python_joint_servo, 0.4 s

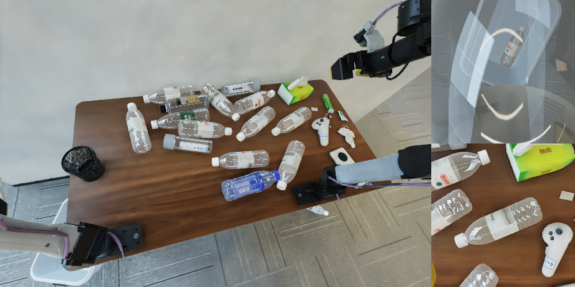R joints -13 77 98 -83 -7 -11, 276 -408 322, 48 1 -88, 0 -100 -1, 94. L joints 66 110 66 -42 5 62, 154 674 13, 11 3 -99, 6 -100 -2, 54. Camera -69 145 687, 43 -23 -87, -24 -96 13
right.servo_j([-0.226, 1.345, 1.715, -1.451, -0.117, -0.189])
right.gripper.move(0.094)
left.servo_j([1.145, 1.919, 1.147, -0.728, 0.086, 1.088])
left.gripper.move(0.054)

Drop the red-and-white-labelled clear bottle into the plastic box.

left.servo_j([1.201, 1.926, 1.122, -0.710, 0.121, 1.150])
left.gripper.move(0.047)
